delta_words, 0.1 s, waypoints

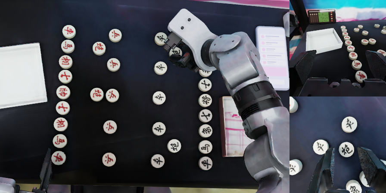R 142 675 230, -39 87 30, 63 1 78, 35. L -138 609 27, 15 29 94, 99 1 -16, 82. Camera 701, 11 97 20, 99 -11 0

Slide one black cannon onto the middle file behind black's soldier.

R right 1 down 12 away 2 tipaway 0 open 1
